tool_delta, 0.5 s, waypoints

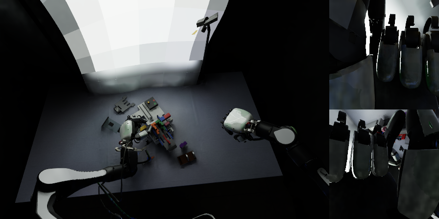R 296 758 254, -39 81 -43, 62 -12 -78, 7, tips 51 89 62, 56 59 68, 21 75 0, 32 74 -16, 44 72 -32. L -82 831 338, 81 -3 58, -58 -4 81, 18, tips 37 -94 66, 39 -54 73, 15 -76 5, 30 -74 -7, 46 -73 -20. Camera 953, 0 89 45, 100 0 0

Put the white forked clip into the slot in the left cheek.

R500500500500500500498t500500500i500500500 L504498500500500500482t500500500i500500500m500500500
